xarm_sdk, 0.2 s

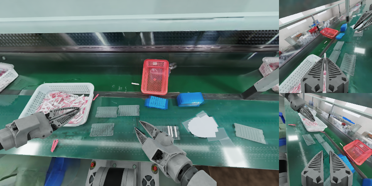R 464 -139 116, 63 55 -54, 77 -54 35, 26. L 525 166 132, 68 -53 -51, -73 -57 -37, 6. Camera 332 -165 611, 53 6 -85, 5 -100 -4
right.set_servo_cartesian([463.6, -138.9, 115.8, 147.0, -49.9, 81.4])
right.set_gripper_position(185)
left.set_servo_cartesian([524.6, 166.1, 132.1, -144.1, -50.5, -81.1])
left.set_gripper_position(42)

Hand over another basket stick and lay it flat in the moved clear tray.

right.set_servo_cartesian([470.4, -106.9, 126.5, 140.7, -46.8, 96.6])
right.set_gripper_position(192)
left.set_servo_cartesian([509.3, 125.9, 138.1, -138.7, -47.1, -97.7])
left.set_gripper_position(0)
